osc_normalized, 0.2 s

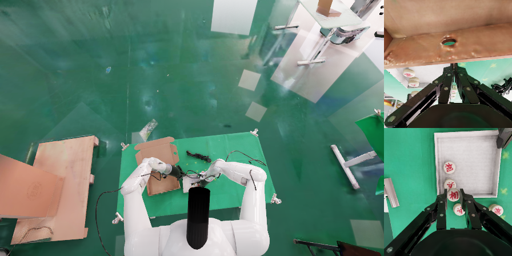R 317 -45 51, -4 27 -96, 100 1 -4, 24. L 410 56 25, 1 -45 -89, 100 2 0, 2. Camera 55 0 1442, 48 -2 -88, -7 -100 -2

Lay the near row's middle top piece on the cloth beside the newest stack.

[0.029, -0.157, 0.004, 0.007, 0.000, 0.009, 0.60, 0.000, 0.000, 0.000, 0.000, 0.000, 0.000, 1.00]
